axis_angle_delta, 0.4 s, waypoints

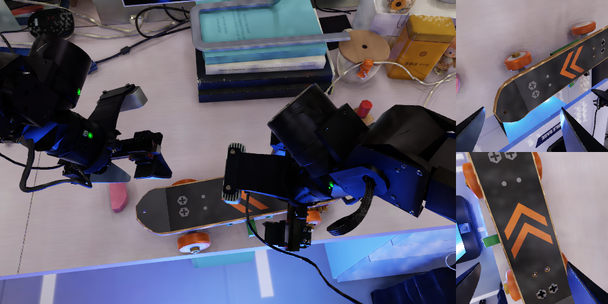R 274 -69 120, 27 29 -92, 95 -21 22, 87. L 312 114 142, 0 -48 -87, -24 -85 47, 77. Camera 77 17 605, 49 -5 -87, -11 -99 0

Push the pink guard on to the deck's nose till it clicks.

right position: 1.8 -1.6 -1.6; rotation: 0.48 0.53 0.70 19.4; gripper: 8.7
left position: 0.7 0.9 -0.4; rotation: 0.02 0.44 0.90 50.8; gripper: 7.5
